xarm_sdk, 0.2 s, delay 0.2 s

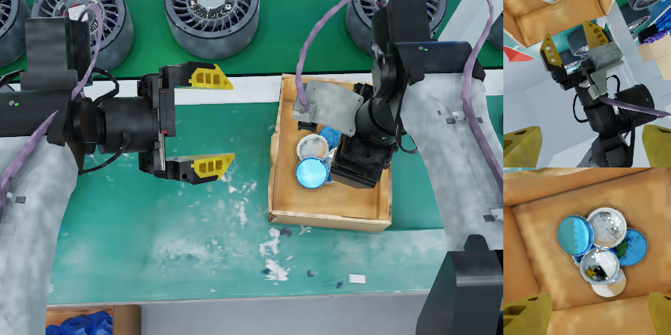R 301 -140 102, 6 19 -98, 95 -32 0, 68. L 287 25 233, 16 -91 -39, 92 -1 39, 70. Camera 52 0 816, 30 -1 -96, -3 -100 0
right.set_servo_cartesian([301.1, -139.9, 102.2, -179.8, -11.3, 71.1])
right.set_gripper_position(616)
left.set_servo_cartesian([286.6, 24.7, 233.2, 134.8, 56.2, 49.4])
left.set_gripper_position(632)

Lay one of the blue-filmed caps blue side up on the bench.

right.set_servo_cartesian([296.5, -146.5, 30.1, -180.0, -5.8, 69.9])
right.set_gripper_position(623)
left.set_servo_cartesian([286.7, 24.7, 233.3, 134.7, 56.2, 49.3])
left.set_gripper_position(627)
